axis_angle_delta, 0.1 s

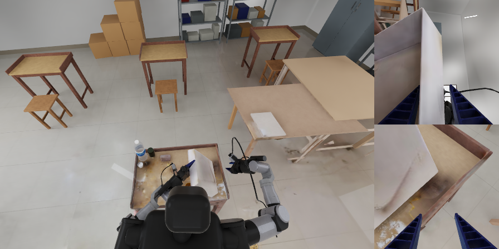R 467 -321 144, 41 52 -75, 79 -61 0, 51. L 452 -62 233, 76 -64 13, -3 16 99, 45. Camera -55 -30 1303, 62 2 -78, 1 -100 -1

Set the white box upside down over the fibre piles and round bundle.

right position: 0.0 0.0 0.0; gripper: 5.2
left position: -0.1 1.7 -1.5; rotation: 1.00 0.04 0.00 9.5; gripper: 7.1
